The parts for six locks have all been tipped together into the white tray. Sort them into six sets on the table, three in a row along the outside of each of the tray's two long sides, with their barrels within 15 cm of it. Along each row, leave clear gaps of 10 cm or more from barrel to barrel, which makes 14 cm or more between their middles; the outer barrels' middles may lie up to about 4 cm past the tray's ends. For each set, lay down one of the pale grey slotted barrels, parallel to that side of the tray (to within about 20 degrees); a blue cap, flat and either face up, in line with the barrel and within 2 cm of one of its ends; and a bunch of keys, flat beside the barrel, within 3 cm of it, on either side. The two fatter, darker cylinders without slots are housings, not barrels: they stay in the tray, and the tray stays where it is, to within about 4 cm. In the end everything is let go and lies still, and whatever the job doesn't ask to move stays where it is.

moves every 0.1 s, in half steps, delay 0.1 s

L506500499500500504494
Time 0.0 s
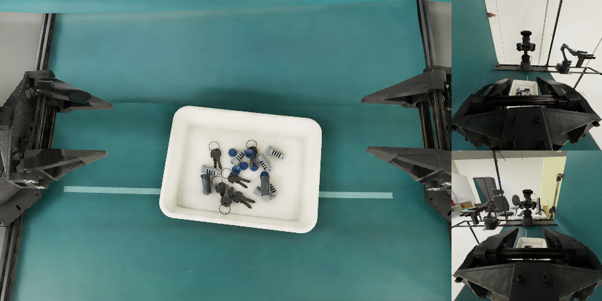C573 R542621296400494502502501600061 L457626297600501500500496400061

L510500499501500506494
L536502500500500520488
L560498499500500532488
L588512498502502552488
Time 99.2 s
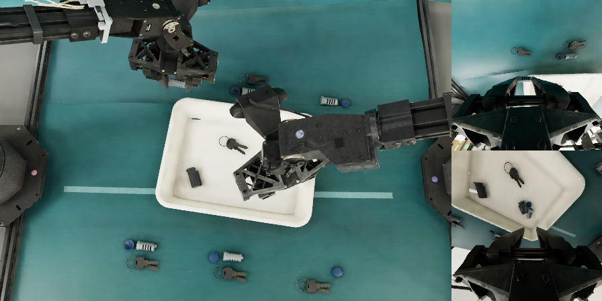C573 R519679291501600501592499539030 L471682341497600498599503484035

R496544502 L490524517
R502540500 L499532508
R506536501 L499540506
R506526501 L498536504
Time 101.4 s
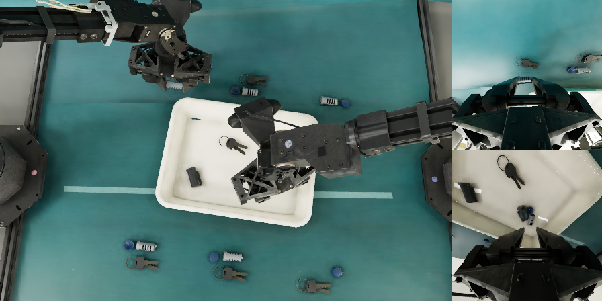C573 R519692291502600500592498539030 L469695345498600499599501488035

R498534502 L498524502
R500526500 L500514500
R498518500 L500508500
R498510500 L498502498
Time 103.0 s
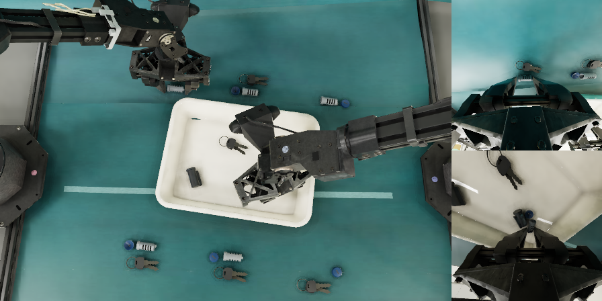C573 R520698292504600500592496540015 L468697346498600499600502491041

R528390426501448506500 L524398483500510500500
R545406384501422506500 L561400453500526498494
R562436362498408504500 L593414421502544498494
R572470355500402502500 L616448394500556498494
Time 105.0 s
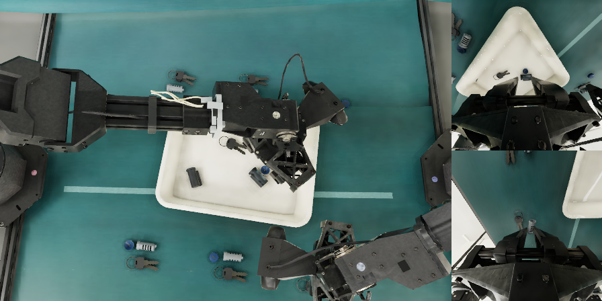C573 R538690253501600501517499598015 L516686302499600500563501423033

R504502498 L500508498
L500510498
L500506498
hold
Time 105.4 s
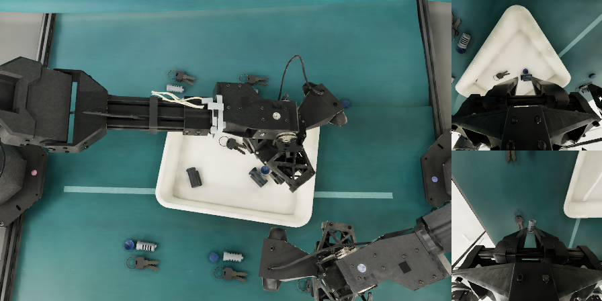C573 R539691253501600501517499599015 L515687302498600500563501422033

hold
hold
R502510500502488500500 L500514496
R504522500502476500500 L498530496
R508532499502470498500 L495544495500498500500
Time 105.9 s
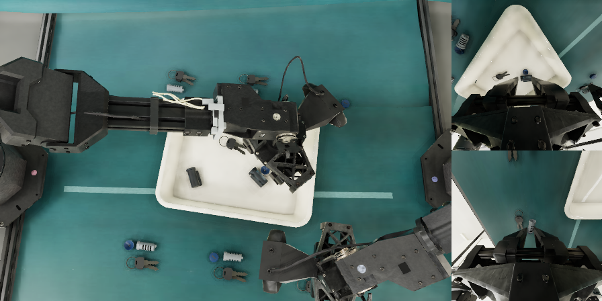C573 R539692252501600501510499600015 L516689302498600500563501422033

R508536501500470498500 L495550495
R504528500500482500500 L495546495
R504522500500494500500 L498542496
R502512500 L498530496
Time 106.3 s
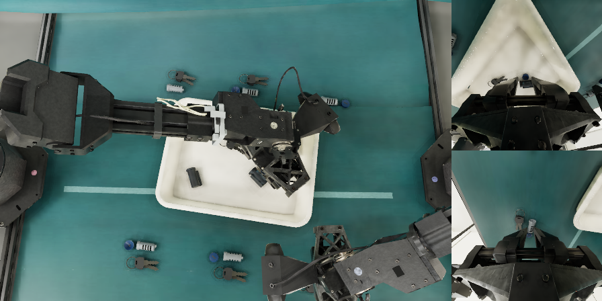C573 R540697252501600501497499600015 L515697302498600500563501422033

R502506502 L500520496
L500510496
L498506496
L498506496
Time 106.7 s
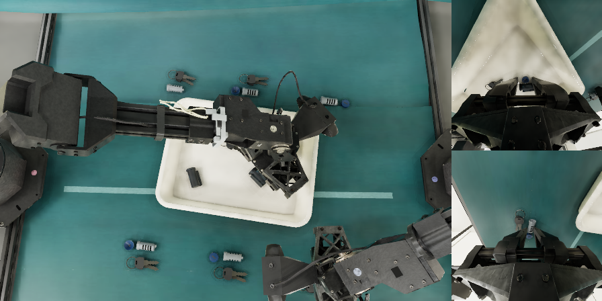C573 R540698252501600501497499600015 L515699302499600500563501422033

L497508494
R498500500500500500514 L498506496500498500494
R498500500500500500507 L498508496500498500494
L496508496500498502488
L494506501500498502488
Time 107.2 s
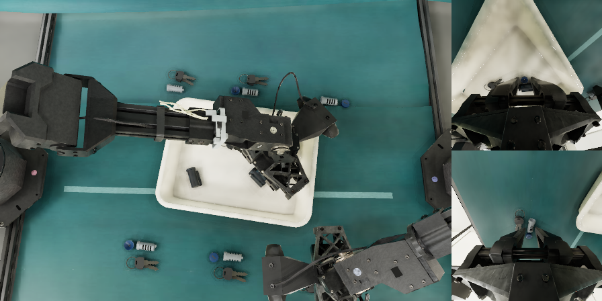C573 R540698252501600501497499600023 L516699301499600500563500422026

L494506501500500502488
L496506500500500502490
L496506500500500502490
L496506500500500502494
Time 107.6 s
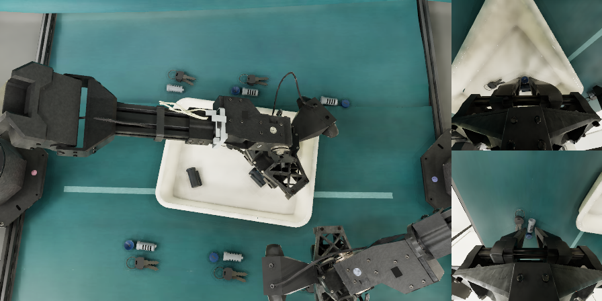C573 R540698252501600501497499600022 L516699301500600500563500422018

L494506499500500502494
L496480500500500502494
L496456500500500502504
R498476502 L480418514500506502500
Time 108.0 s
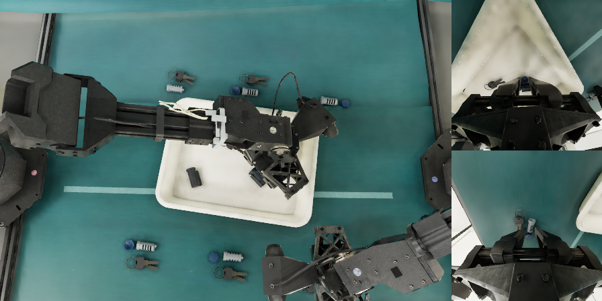C573 R540698252502600502497499600022 L515699301498600500563501422018

R495450505 L471378528500514496500
R470412538498510502500 L441380561499530492500
R444384569496520504500 L406410594499540492500
R416396610499532506514 L385448616499544494500
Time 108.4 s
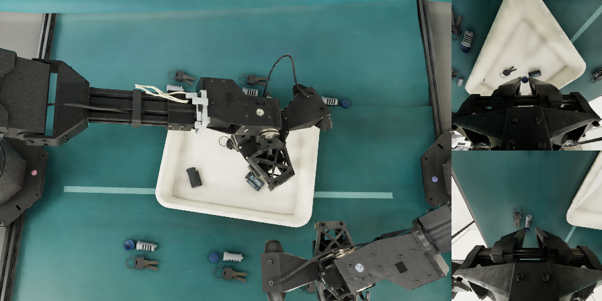C573 R539690256504600502498498600022 L506686306495600500550502413018

R405416632499538506514 L375466621499546494500
R400448643498538504508 L373478616499548494500
R398472645498538504500 L372480612499548494500
R400490645500538502500 L374482609501548494500
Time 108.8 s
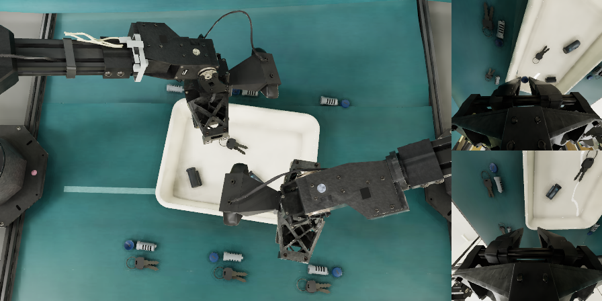C573 R523679278503600501520498598035 L483683326496600499520500402018

R402492642500538502500 L376484607502546496500
R417496616500532502500 L403490584502536496500
R434500592500524504500 L429496563500524496500
R460510551500514504500 L466512532500512496500
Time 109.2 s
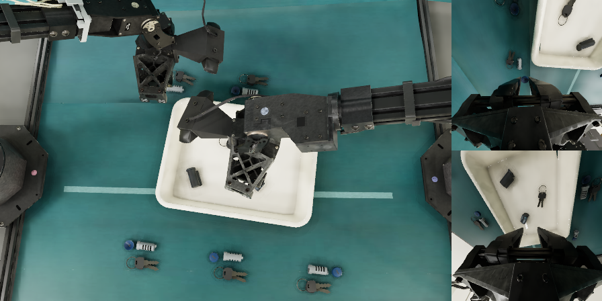C573 R508679301503600501540498592035 L463682343497600499492499400018

R478520523500506504500 L487524514
R489528507 L500530504
R492530503 L502538502
R498526502 L502534500
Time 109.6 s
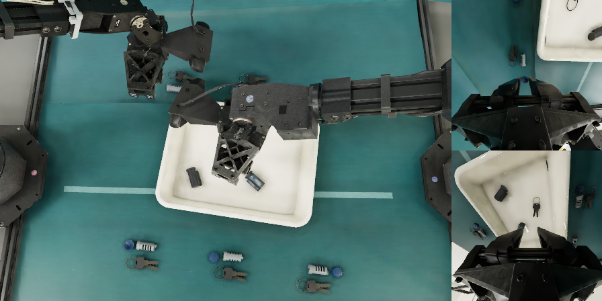C573 R504684305502600501544498590035 L460687346499600500489499401018

R502522502 L502528500
R502510502 L502516500
R502504500 L500510500
L500504500
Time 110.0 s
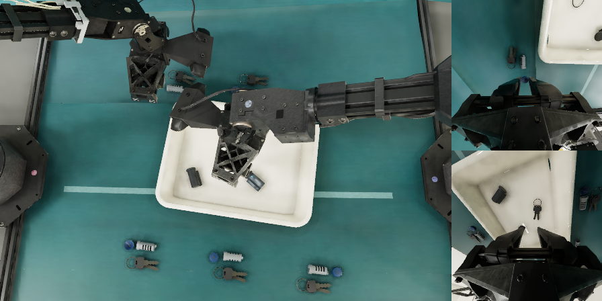C573 R504687306502600501544498590035 L460690346499600500489499401018

hold
hold
L500504502
hold
hold
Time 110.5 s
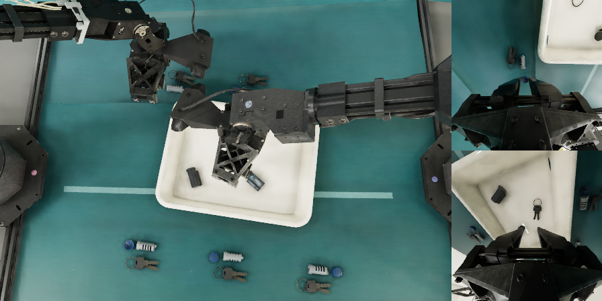C573 R504687305502600501544498590035 L460691345499600499488499401018

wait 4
R498496500
hold
hold
L502510504
L503522506
L503532508
